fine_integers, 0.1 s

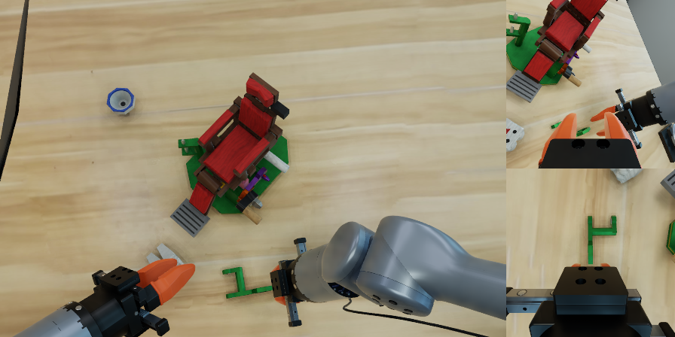R 167 -36 55, -3 33 -94, 100 8 0, 25. L 192 91 201, 48 -66 -57, -32 -74 59, 26. Camera 138 1 756, 30 -2 -95, -8 -100 0
16680,-3630,5467,-19476,-21131,-3315,2531,19182,9052,20069,22890,-1660,7720,2620

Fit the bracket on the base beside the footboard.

16651,-3572,5260,-19461,-21158,-3272,2450,19183,9049,20065,22894,-1663,7703,2540
